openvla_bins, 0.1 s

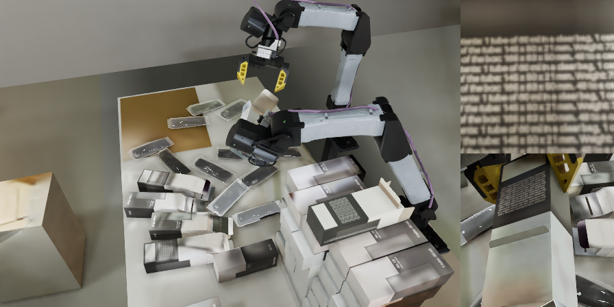R 89 -207 1021, -25 95 -18, -97 -24 5, 94. L 42 -25 989, -28 -10 95, 79 54 29, 63. Camera 859, 0 -74 -68

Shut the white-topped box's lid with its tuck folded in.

124 128 135 129 126 129 254 128 128 128 128 128 128 161
